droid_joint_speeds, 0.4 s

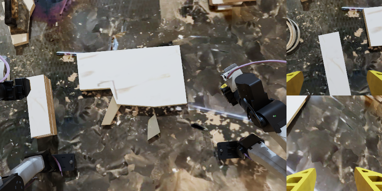R joints 27 56 55 -54 17 -9, 244 -329 219, 62 -1 -78, 40 -86 33, 46. L joints 8 76 92 -81 4 10, 273 426 297, 43 -2 -90, -5 -100 -1, 78. Camera 51 10 1073, 20 -1 -98, -7 -100 0

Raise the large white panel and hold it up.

[0.71, -0.10, -0.56, 0.57, 0.50, -0.21, 0.53, -0.12, -0.06, -0.12, 0.07, -0.04, -0.08, 0.18]
